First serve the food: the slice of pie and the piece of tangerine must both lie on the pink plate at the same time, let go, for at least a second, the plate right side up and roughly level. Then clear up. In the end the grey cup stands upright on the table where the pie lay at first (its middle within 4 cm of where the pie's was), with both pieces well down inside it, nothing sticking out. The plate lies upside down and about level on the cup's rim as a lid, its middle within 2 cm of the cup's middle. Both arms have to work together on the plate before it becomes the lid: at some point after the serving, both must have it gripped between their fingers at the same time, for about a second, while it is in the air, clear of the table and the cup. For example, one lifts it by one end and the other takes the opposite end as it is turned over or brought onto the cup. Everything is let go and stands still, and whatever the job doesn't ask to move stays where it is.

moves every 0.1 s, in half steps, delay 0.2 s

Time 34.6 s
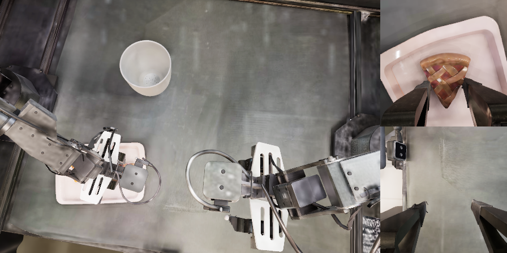C576 R518624248462592489509516598052 L456670265516599495473499404036

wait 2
L499454506
L497408510
L510388539500498498500
L522396570
L532412596502492498500
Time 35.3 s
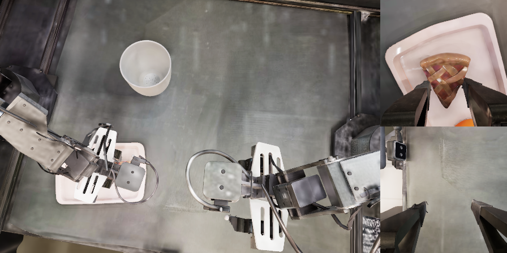C576 R518624248462592489509516598052 L455659267515599496471500404036

L537420606501490496500
L534436594502490498500
L530448583500490500500
L527456575500492502500
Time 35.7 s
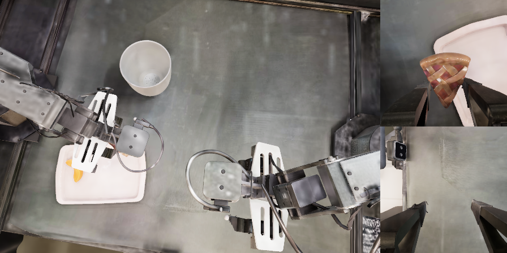C576 R518624248462592489509516598052 L461646285516599498475502403036

L519468548
L519472550500494502500
L523474559501494504500
L527474577501492506500
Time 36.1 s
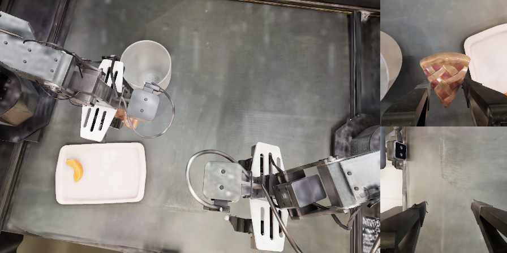C576 R518624248462592489509516598052 L464641295514599500478503403036

L520484558501494506500
L520490556499494506500
L523492561499494508500
L525492573499492510500
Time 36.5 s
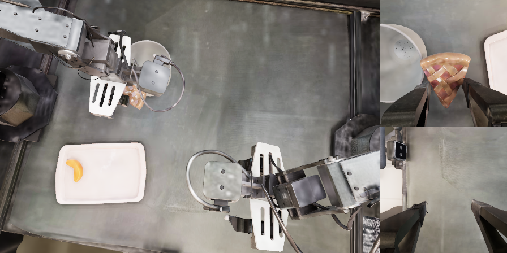C576 R518624248462592489509516598052 L467637306511599501480503402036

L518494558499494508500
L517496546499496506500
L516496540497498507500
L516496540497498507500
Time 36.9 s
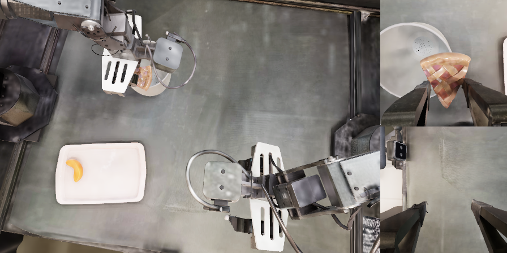C576 R518624248462592489509516598052 L470637316505600502483502401036

L513498535497496505500
L512498529
L509496523
L509496519498498502500
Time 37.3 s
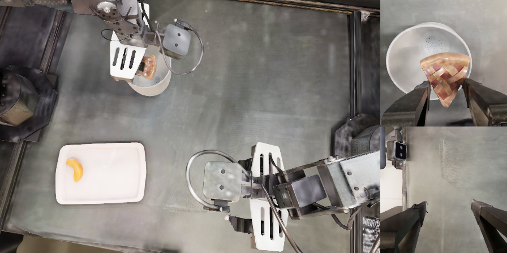C576 R518624248462592489509516598052 L472637322501600500484501401036

L508496517
L508498517
L509496519498498502500
L508496515
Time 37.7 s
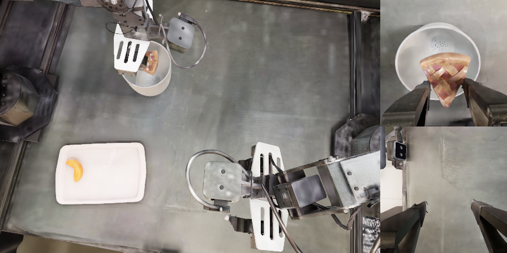C576 R518624248462592489509516598052 L473637325500600500484500401036

L505496509
L505496503
L504496501
L504496501
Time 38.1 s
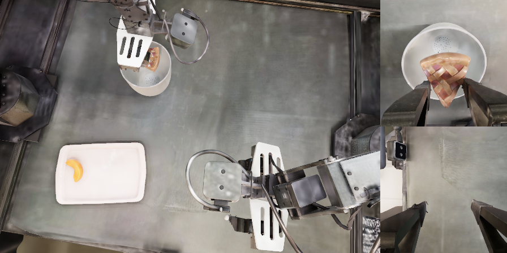C576 R518624248462592489509516598052 L474637327499600500485500401036

L502498502
hold
hold
hold
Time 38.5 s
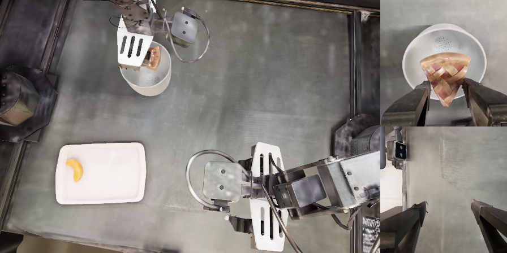C576 R518624248462592489509516598052 L474636327499600500485499401036

hold
L500530500
L500560502
L498578500
L496584499
L494580499
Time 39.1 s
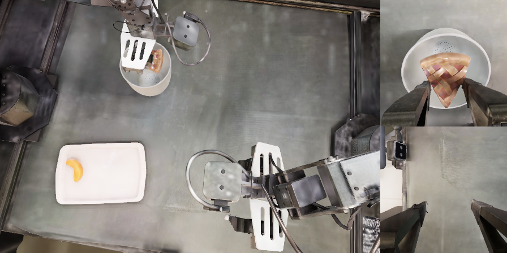C576 R518624248462592489509516598052 L475643327500600500486500401036

L492572499
L492548499
L490540499
L490538499
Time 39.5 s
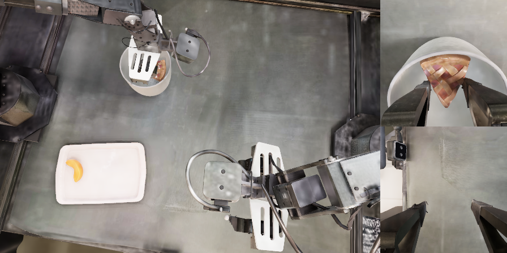C576 R518624248462592489509516598052 L476654327500600499486500401036

L490540499
L490534497
L490530497
L490526499
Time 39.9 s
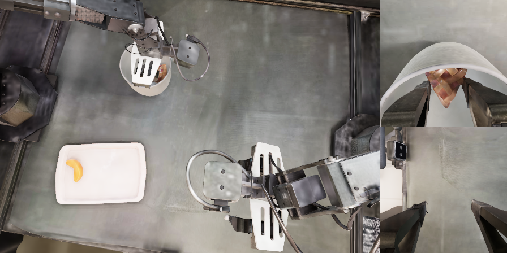C576 R518624248462592489509516598052 L476660327501600499486499401036

L490524499
L488524500
L490524497
L490518497
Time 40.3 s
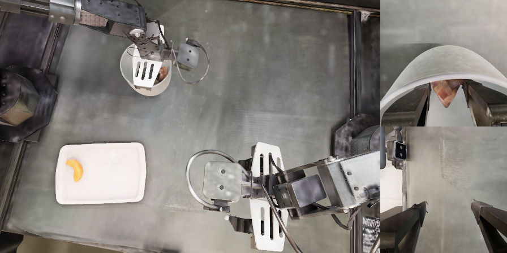C576 R518624248462592489509516598052 L476662327501600499486499401036

L490512497
L490508497
L490508497
L490506497
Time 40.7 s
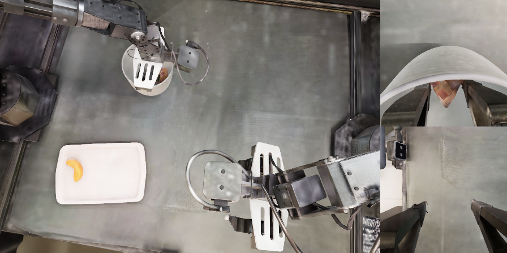C576 R518624248462592489509516598052 L476664327500600500486500401036

L490506497
L493506497
L496502499
hold
hold
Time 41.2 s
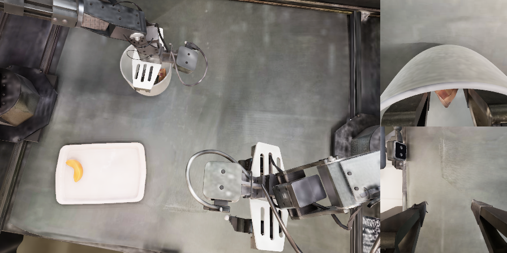C576 R518624248462592489509516598052 L475665327500600500485500401036

hold
hold
L500500500500502500514
L500500498500502500506
hold
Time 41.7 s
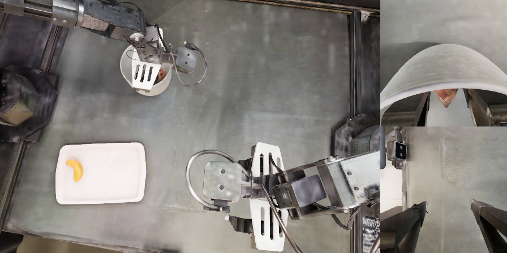C576 R518624248462592489509516598052 L475665327499600500485499401039

hold
hold
hold
hold
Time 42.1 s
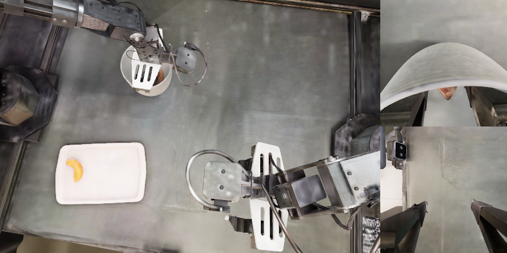C576 R518624248462592489509516598052 L474665327499600500485499401042

L502452500
L502406500
L506368501
L510356501501500494500
L495378478499504496500
L480400458499510496500
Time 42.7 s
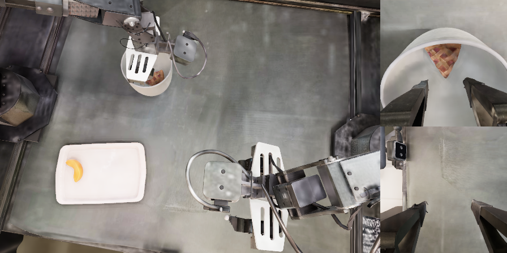C576 R518624248462592489509516598052 L473648327497600500485499401042

L467446440500518498500
L462482435500520498500
L456510432500522500500
L467510454500514500500
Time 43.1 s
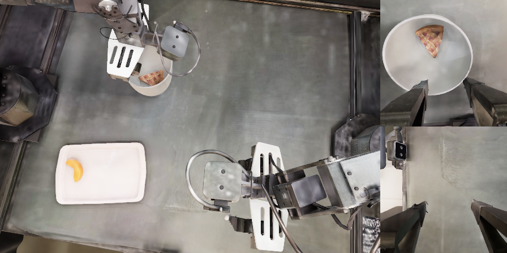C576 R518624248462592489509516598052 L468637319498600500477499403042

L469512454500516498500
L462514449500520498500
L455520436500524500500
L469514452500518500500
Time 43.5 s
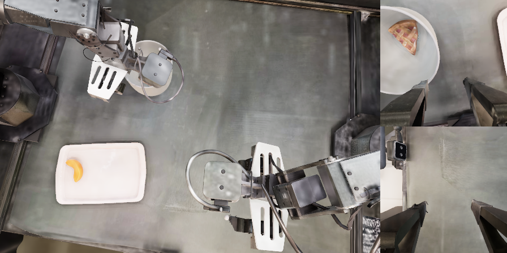C576 R518624248462592489509516598052 L461640310498600500466499406042

L467514454500518500500
L463516451500522500500
L455520436500528498500
L469514454500520498500
